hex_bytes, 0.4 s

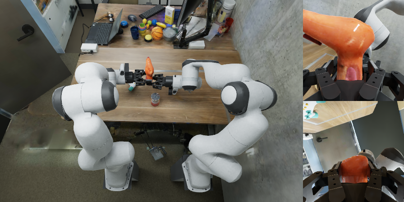R -10 907 621, -99 9 11, -13 -27 -95, 47. L -8 875 628, 99 9 8, 10 -26 -96, 68. Camera 1156, 0 89 46, 100 -1 0

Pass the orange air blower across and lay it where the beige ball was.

8117ED642813828805EA57FB8006648068087FF010
